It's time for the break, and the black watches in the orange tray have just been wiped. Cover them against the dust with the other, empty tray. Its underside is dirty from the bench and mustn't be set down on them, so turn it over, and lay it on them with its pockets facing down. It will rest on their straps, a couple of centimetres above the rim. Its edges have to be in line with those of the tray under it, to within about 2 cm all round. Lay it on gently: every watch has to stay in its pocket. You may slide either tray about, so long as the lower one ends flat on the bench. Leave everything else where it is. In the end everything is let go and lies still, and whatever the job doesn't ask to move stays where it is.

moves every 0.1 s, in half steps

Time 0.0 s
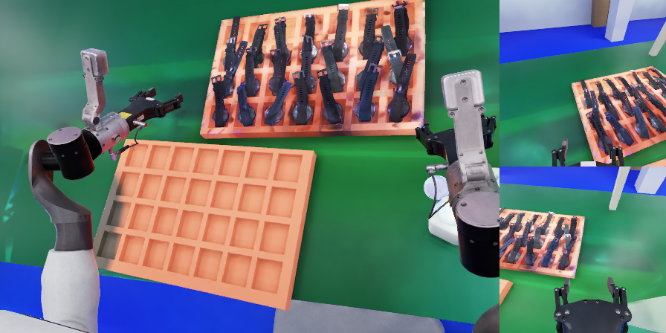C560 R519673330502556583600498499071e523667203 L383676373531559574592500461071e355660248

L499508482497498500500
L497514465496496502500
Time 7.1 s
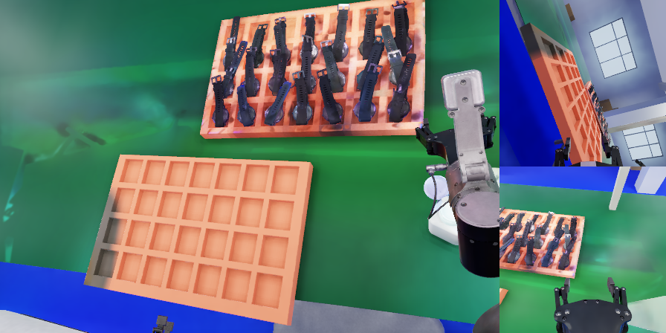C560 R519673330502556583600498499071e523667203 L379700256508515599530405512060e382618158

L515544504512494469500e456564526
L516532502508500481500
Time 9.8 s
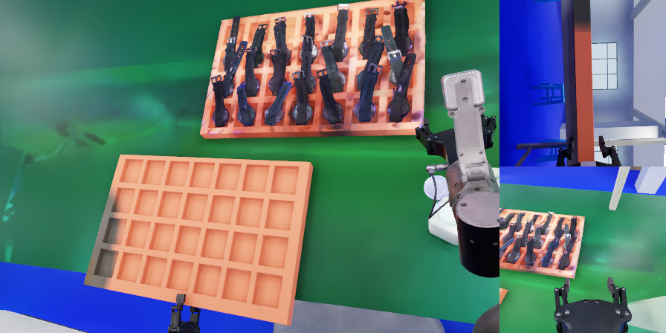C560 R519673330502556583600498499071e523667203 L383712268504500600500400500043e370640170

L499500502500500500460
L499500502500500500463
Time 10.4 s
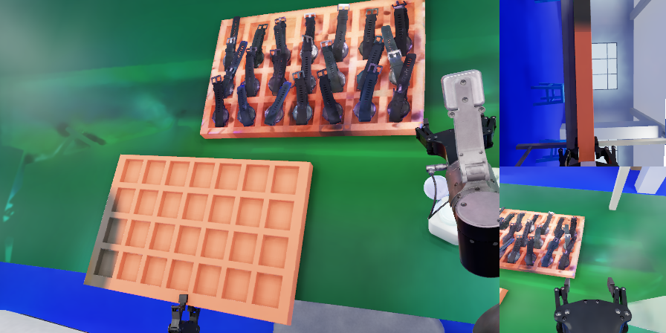C560 R519673330502556583600498499071e523667203 L382712268504500600500400500027e370640170

hold
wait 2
L499476502
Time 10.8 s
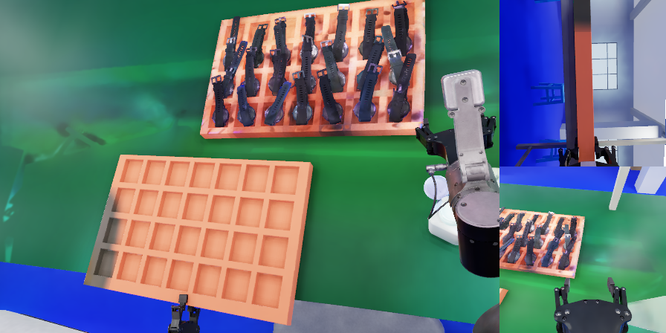C560 R519673330502556583600498499071e523667203 L382712268504500600500400500027e370639170

L499450504502500501490
L501414508503500505490
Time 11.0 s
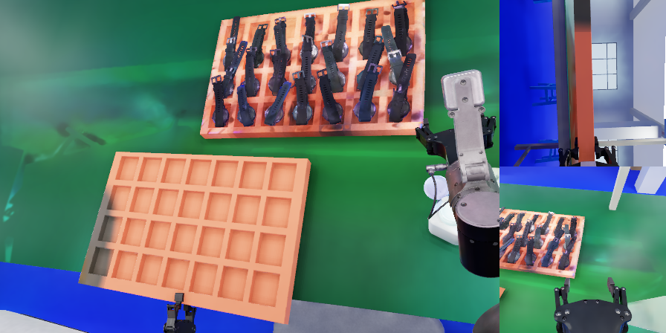C560 R519673330502556583600498499071e523667203 L382706269504500600501400500027e369635167

L503392512502500507490
L506388531504500511490
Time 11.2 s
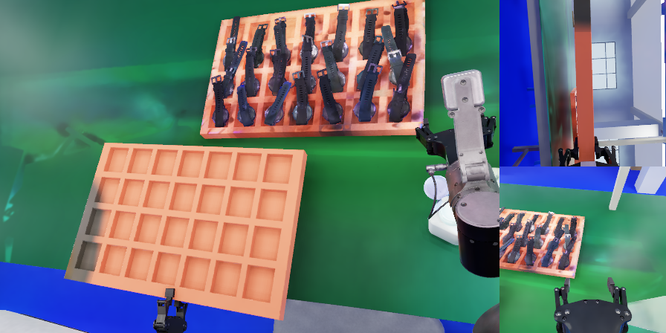C560 R519673330502556583600498499071e523667203 L383696271504500600504400500027e368628164

L510394549504500514490
L514408572505500519490
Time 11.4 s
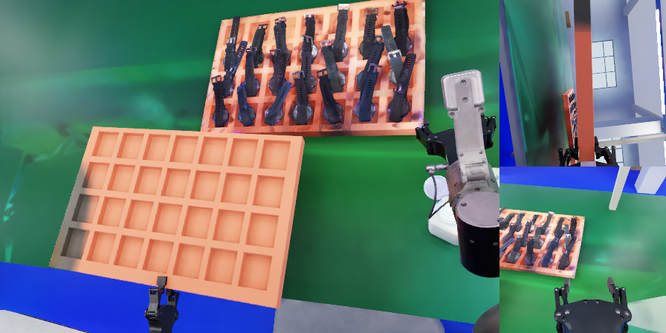C560 R519673330502556583600498499071e523667203 L384686277504500600510401500027e367625163

L517420588507500523490
L517426598508500525490
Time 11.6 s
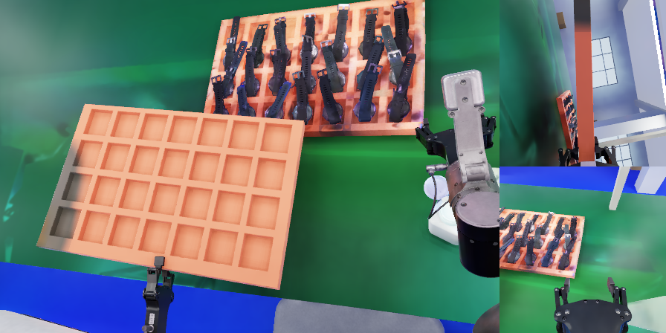C560 R519673330502556583600498499071e523667203 L386680285504500600519402499026e366626164

L517426601510500526490
L518426599510500526490
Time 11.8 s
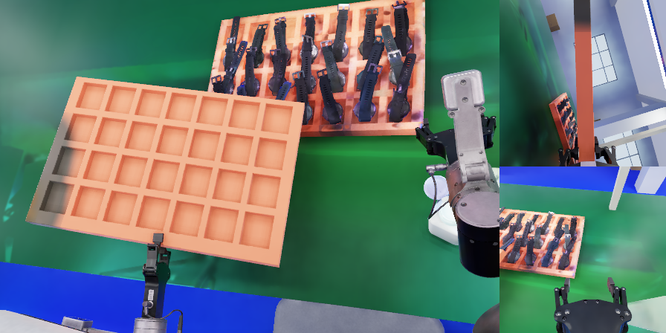C560 R519673330502556583600498499071e523667203 L388674295505498600529404497026e365630166

L520426600510500526490
L521426601512500527490
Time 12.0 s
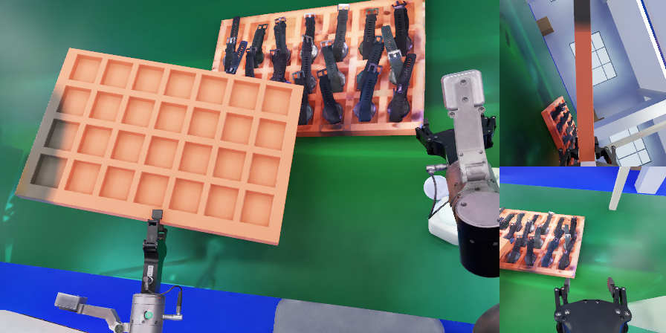C560 R519673330502556583600498499071e523667203 L389668305505497600539408495026e364636170

L523424600512500530490
L524424598511500532490
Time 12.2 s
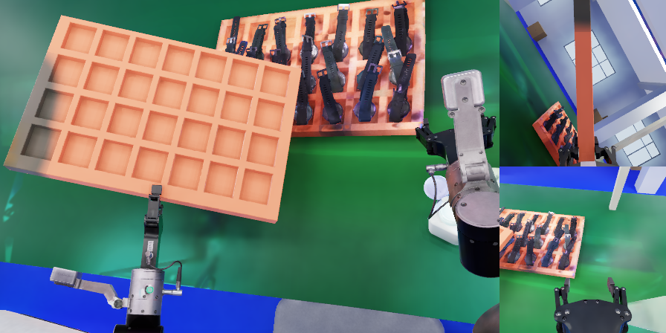C560 R519673330502556583600498499071e523667203 L391662315505495600549413493026e363644176

L524422598512500533490
L525422597513500536490
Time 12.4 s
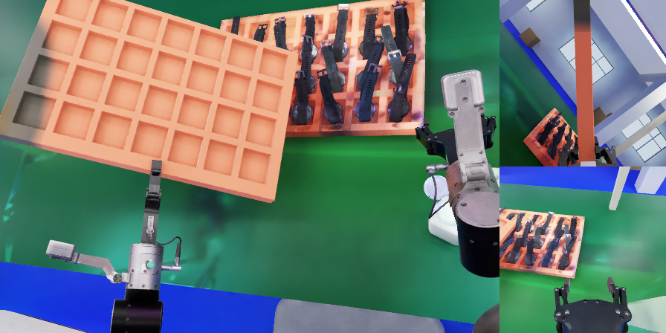C560 R519673330502556583600498499071e523667203 L394656324506494600560421491026e363651184

L524424596513500536490
L524428588513500536490e502558597
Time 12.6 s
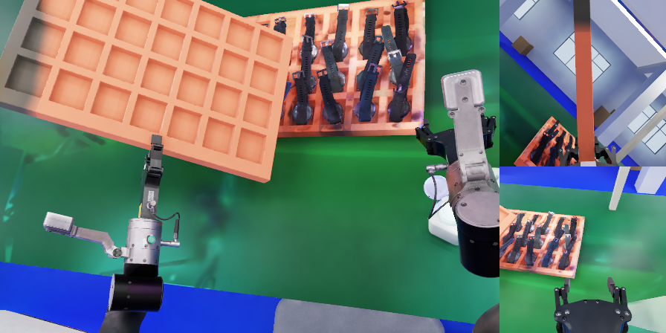C560 R519673330502556583600498499071e523667203 L396649333507491599571430489026e362657194

L522436581511500537490e501548595
L522444571510500536490
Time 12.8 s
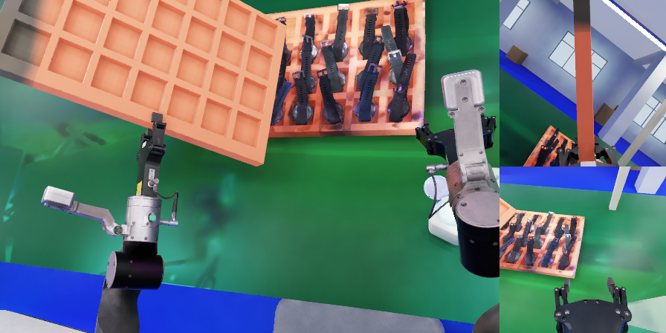C560 R519673330502556583600498499071e523667203 L398644341508490599579441487026e362662203

L520450565509500537490
L520458555510500539490
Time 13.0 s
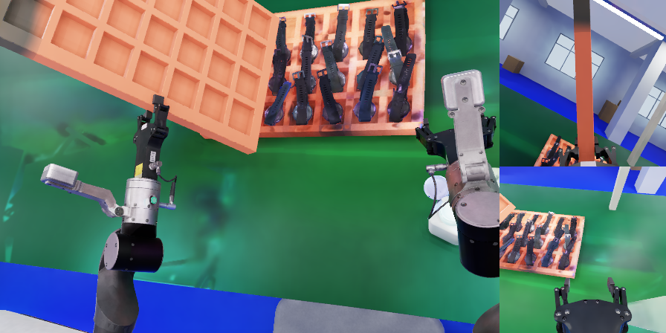C560 R519673330502556583600498499071e523667203 L400640347510489599587453486026e361664211

L518462548510500539490
L518472542509500537490
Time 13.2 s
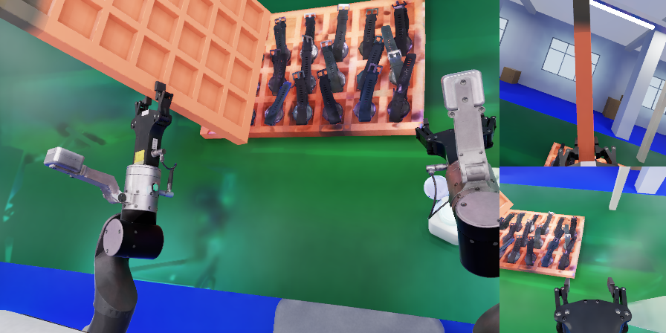C560 R519673330502556583600498499071e523667203 L402637352511487599593466485026e359664217

L516474538509500537490
L515478532509500537490
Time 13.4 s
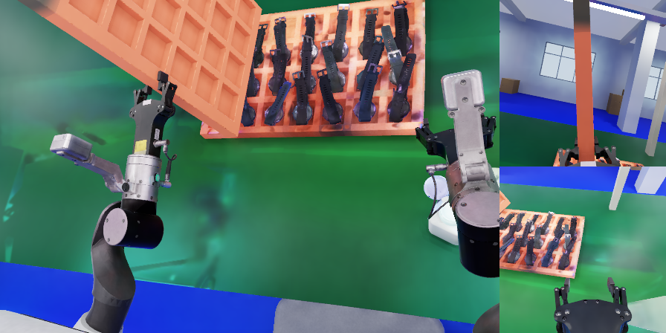C560 R519673330502556583600498499071e523667203 L404636355513487598597479484026e357664223

L516480528509500537490
L516486525507500539490
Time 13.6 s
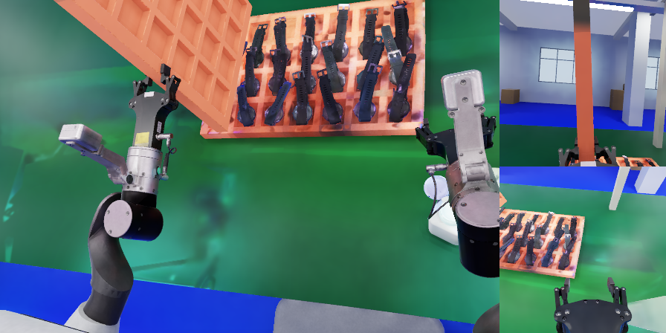C560 R519673330502556583600498499071e523667203 L405634358515486598598494484026e355663227

L515490522507500539490
L515494517509498537490
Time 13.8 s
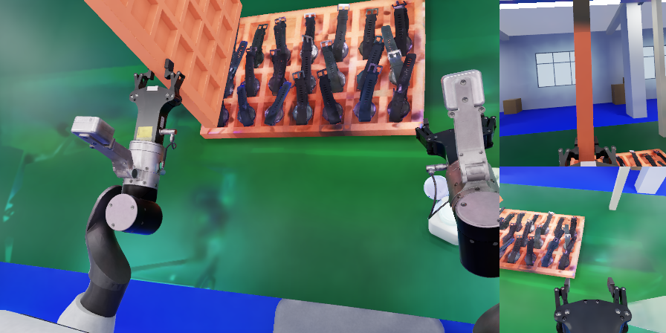C560 R519673330502556583600498499071e523667203 L407634360517486598598508484026e352661231

L513498513509498537490
L514504508507500539490
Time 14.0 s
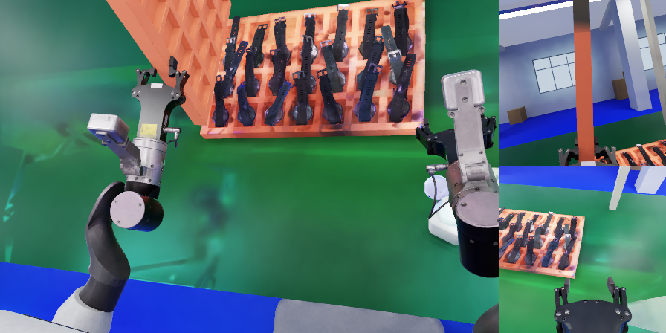C560 R519673330502556583600498499071e523667203 L408635361518487597596522485026e350660233

L512508507507500539490
L515514504507500539490
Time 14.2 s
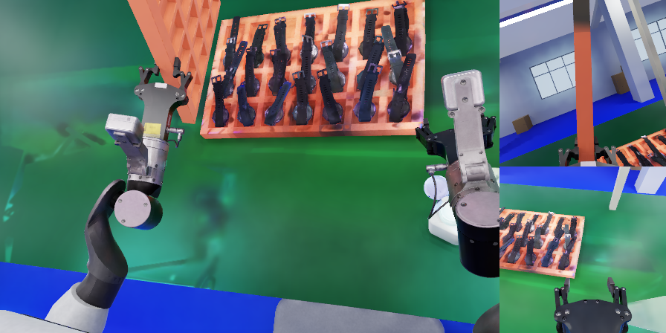C560 R519673330502556583600498499071e523667203 L410636361520487597592536486026e348658235

L513518503507500539490
L513524503506500538490
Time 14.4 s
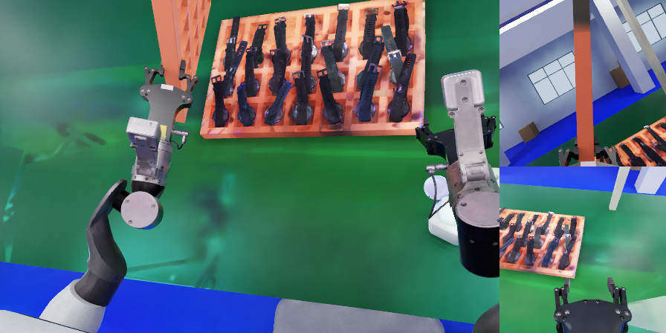C560 R519673330502556583600498499071e523667203 L411638361522488597586549486027e346656237

L513530503506500538490e488490511
L514538501507500539490e493492509
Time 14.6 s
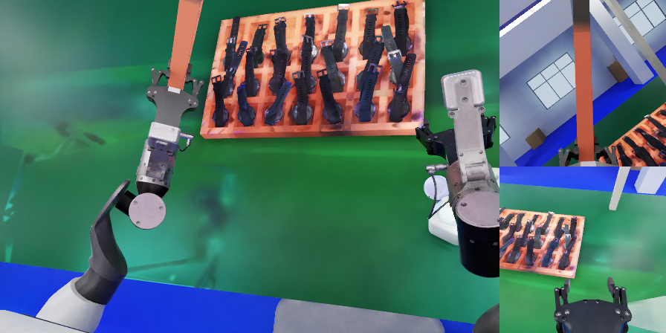C560 R519673330502556583600498499071e523667203 L412642361524489597578561488027e344655238

L512544502507500539490
L512550502506500538490
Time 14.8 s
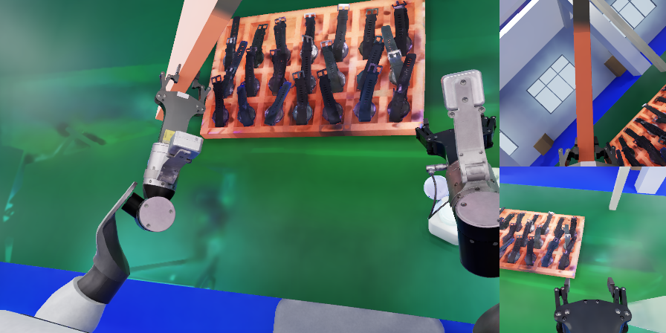C560 R519673330502556583600498499071e523667203 L414647361525491596569572489027e343654239

L512552502507498536490
L513556500509498537490
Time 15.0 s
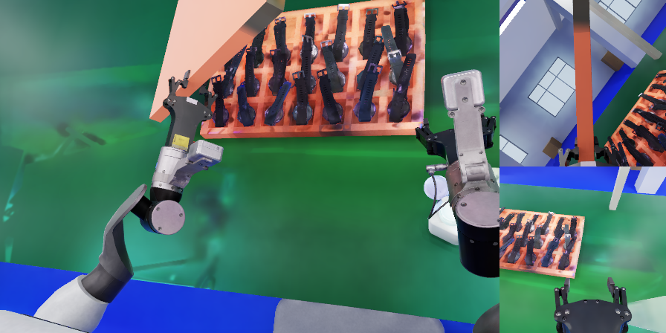C560 R519673330502556583600498499071e523667203 L415653361526492596558581491027e343653240

L513560500507500539490
L510562500506500538490
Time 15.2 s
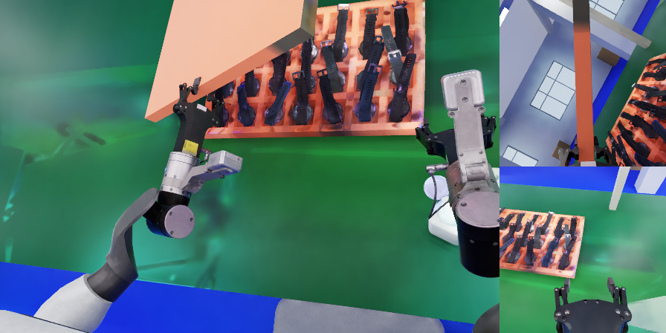C560 R519673330502556583600498499071e523667203 L416660361527494596546588493027e343653241

L509562502506498538490
L510566500507498539490
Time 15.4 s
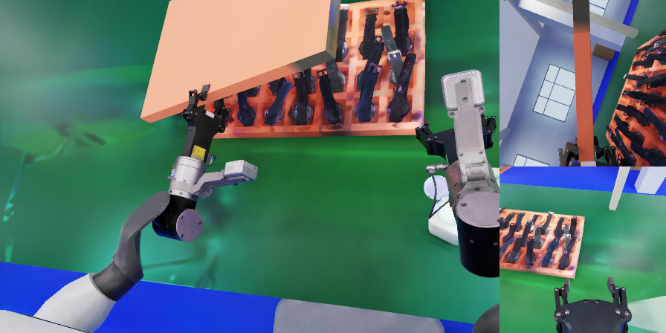C560 R519673330502556583600498499071e523667203 L417667361527496596533594495027e343653243

L512562502508500535490
L509540502504500521490
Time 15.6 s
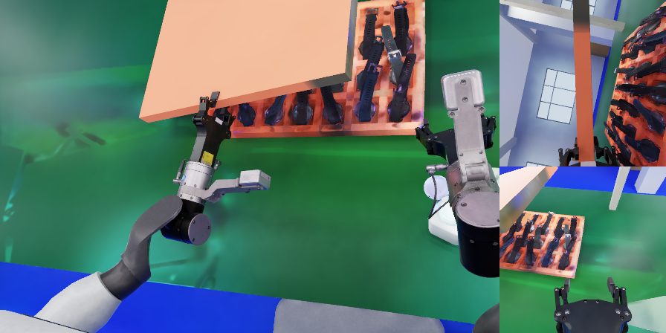C560 R519673330502556583600498499071e523667203 L418673361528497596523597496027e344654244

L506530502503500518490
L507528501505500519490
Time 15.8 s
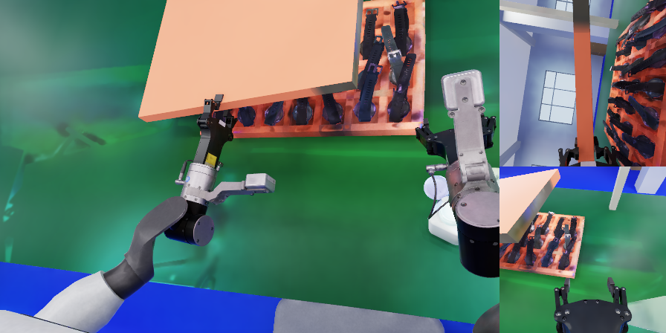C560 R519673330502556583600498499071e523667203 L419676361528498596516599498027e345654245

L507532501503500515490
L506522502503500512490
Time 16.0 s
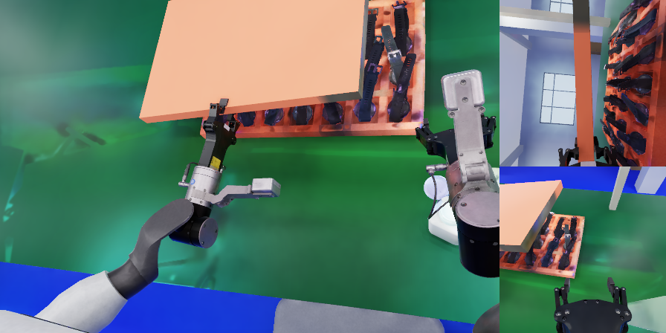C560 R519673330502556583600498499071e523667203 L419680361528499596511599498027e346654245

L503514502504500511490
L503510502504500508490
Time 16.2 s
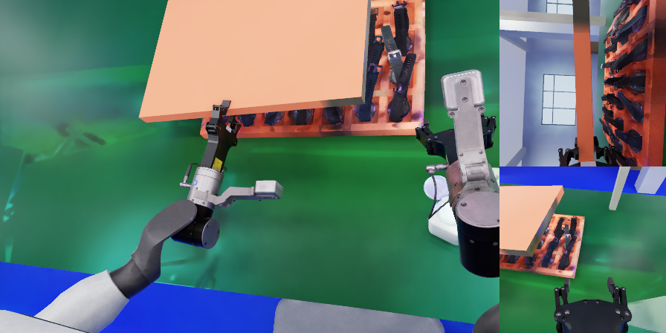C560 R519673330502556583600498499071e523667203 L419682361528500596507600498027e346654246

L504510501502500507490
L504508501504500508490
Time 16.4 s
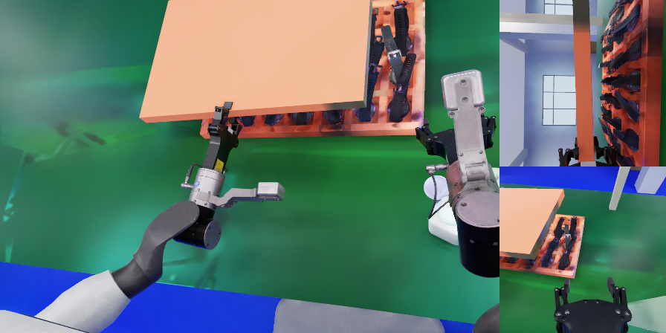C560 R519673330502556583600498499071e523667203 L419683360528500596504600499027e347655246

L505508504504500508490
L505508504502498507490
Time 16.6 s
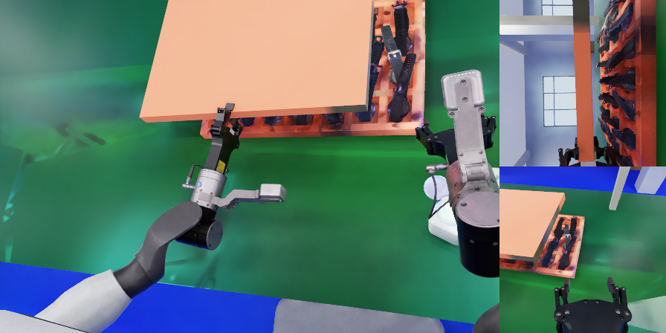C560 R519673330502556583600498499071e523667203 L420685361528500596501600499027e347655247

L503502502
L504498501
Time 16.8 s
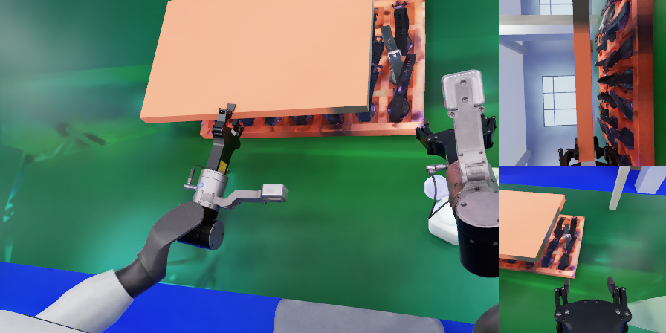C560 R519673330502556583600498499071e523667203 L420685361527501596500600499027e348655247

L502494501
L502494501
L502494501
L502494501
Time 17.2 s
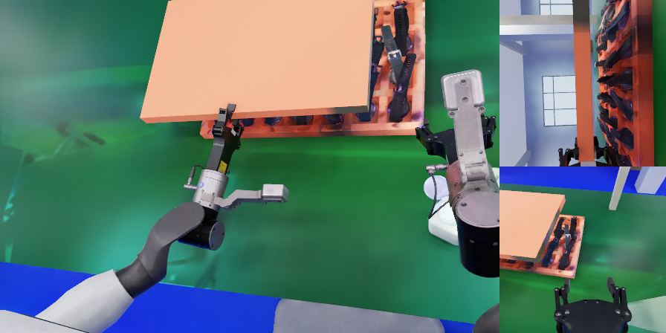C560 R519673330502556583600498499071e523667203 L420685361527501596500600499027e348655247

L502494501
L502496501
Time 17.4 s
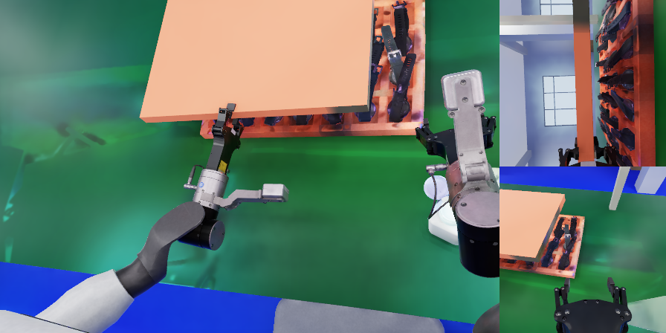C560 R519673330502556583600498499071e523667203 L420685361527500596500600500027e348655247

hold
hold
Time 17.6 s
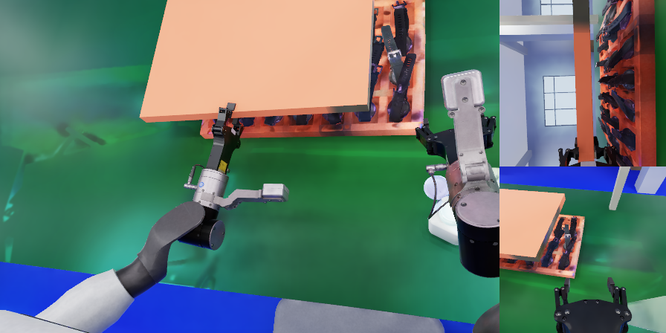C560 R519673330502556583600498499071e523667203 L420685361527500596500600500027e348655247

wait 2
L522504497
L543510494
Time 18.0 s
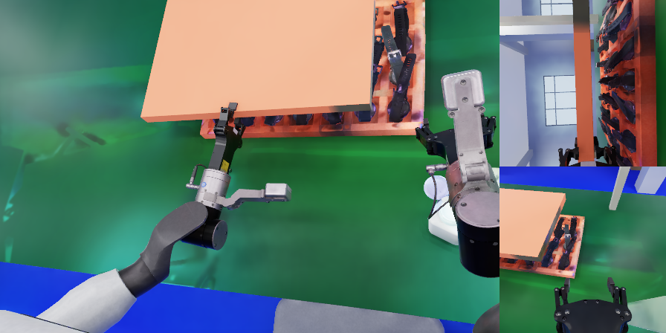C560 R519673330502556583600498499071e523667203 L423685361527499596500600501027e350656247

L564516490
L569518491
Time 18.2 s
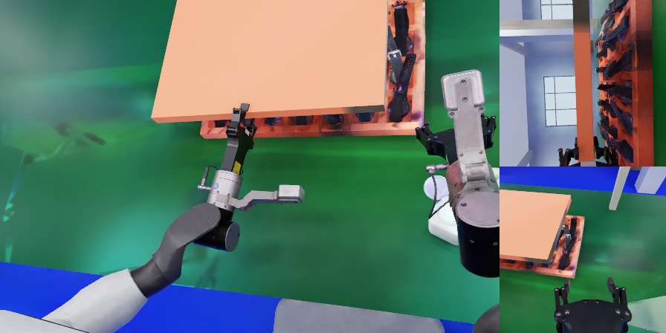C560 R519673330502556583600498499071e523667203 L429687360527500596500600501027e354658248

L557514492
L555516492
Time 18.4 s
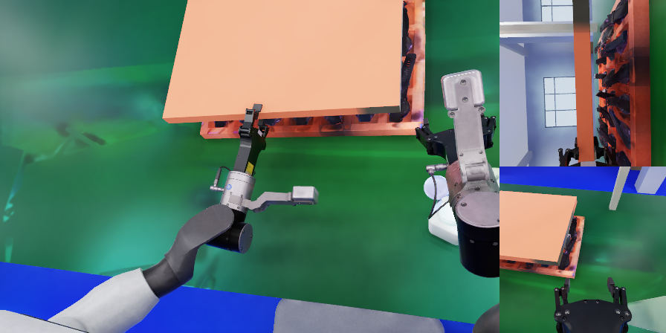C560 R519673330502556583600498499071e523667203 L435688359527500596500600500027e358661249

L552518493500502500490
L550516491
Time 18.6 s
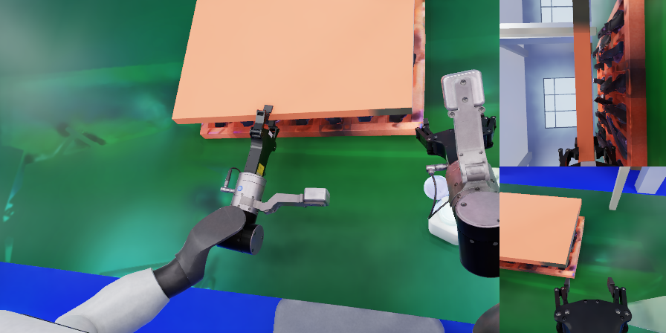C560 R519673330502556583600498499071e523667203 L440690358528499596500600501027e362662250

L532518495
L520524498
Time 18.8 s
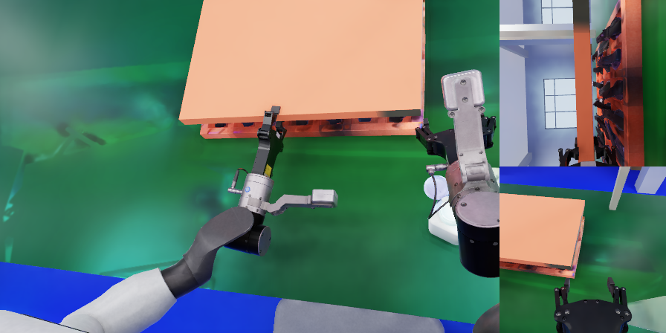C560 R519673330502556583600498499071e523667203 L443691358528499596500600501027e364663250

L510518497
L506518499
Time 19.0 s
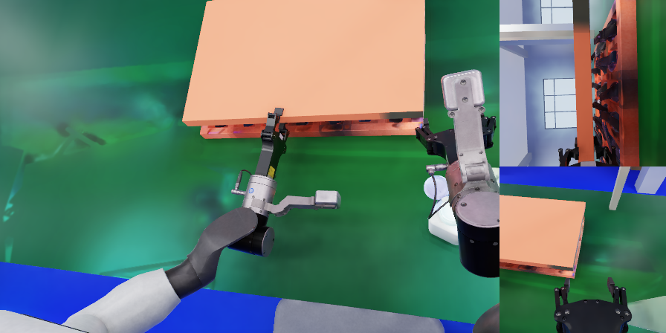C560 R519673330502556583600498499071e523667203 L443693357528499596500600501027e366664250

L503518500
L501520498
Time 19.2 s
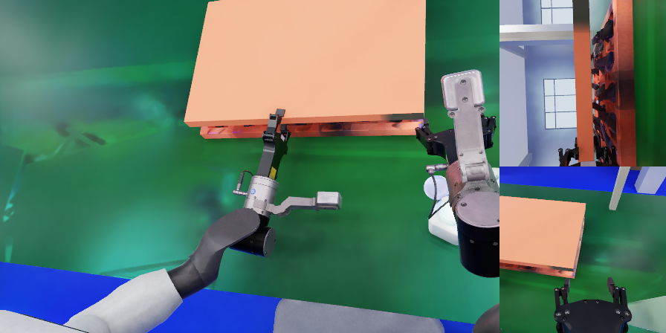C560 R519673330502556583600498499071e523667203 L444695357528499596500600501027e367664250

L501516498
L500516500
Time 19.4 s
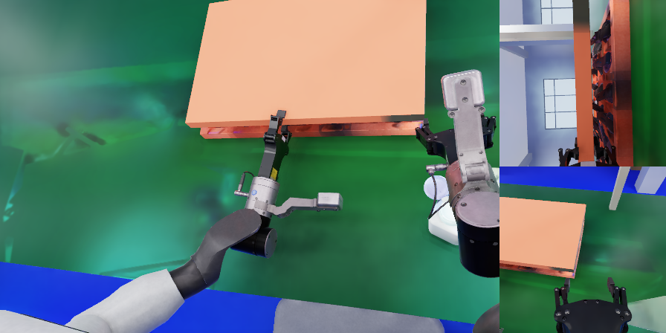C560 R519673330502556583600498499071e523667203 L444696357528499596500600501027e367664250

L500516500
L498518499
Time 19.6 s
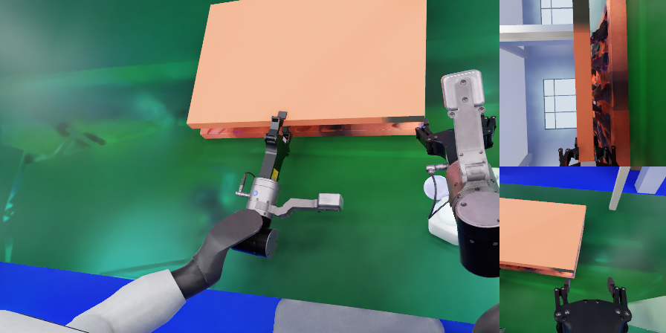C560 R519673330502556583600498499071e523667203 L444697357529499596500600501027e368664250

L498512499
L498508499
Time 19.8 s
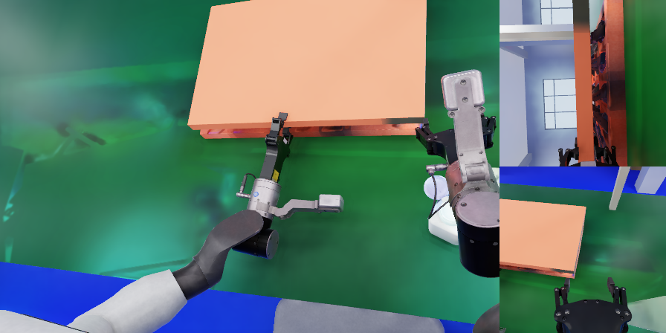C560 R519673330502556583600498499071e523667203 L444698357528499596500600501027e368665250

hold
hold
hold
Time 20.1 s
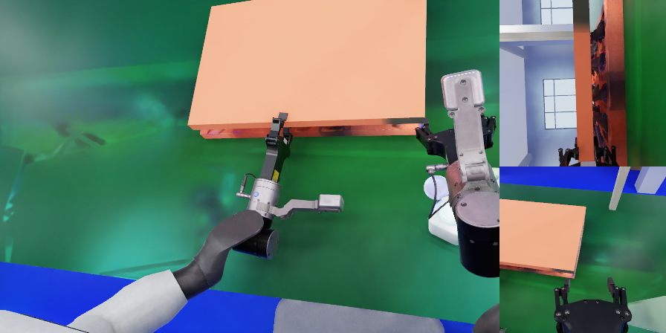C560 R519673330502556583600498499071e523667203 L444698357528499596500600501027e368665250

L500502500498500499520
L500502500498500499520
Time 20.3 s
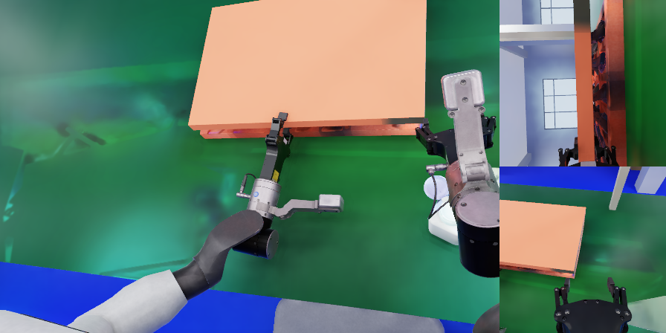C560 R519673330502556583600498499071e523667203 L444698357528499596500600501035e369665250

L500502500500500500517
hold
